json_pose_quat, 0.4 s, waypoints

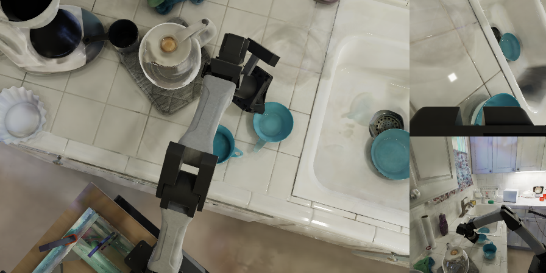R 455 88 35, 42 -52 -74, -11 -84 53, 2. Camera 148 -1 1252, 14 12 -98, 66 -75 0
{"arm": {"position": [0.455, 0.088, 0.035], "rotation": [0.282, 0.933, 0.008, 0.222], "gripper": 0.002}}

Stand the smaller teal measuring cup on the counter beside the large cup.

{"arm": {"position": [0.455, 0.087, 0.032], "rotation": [0.283, 0.934, 0.009, 0.220], "gripper": 0.032}}
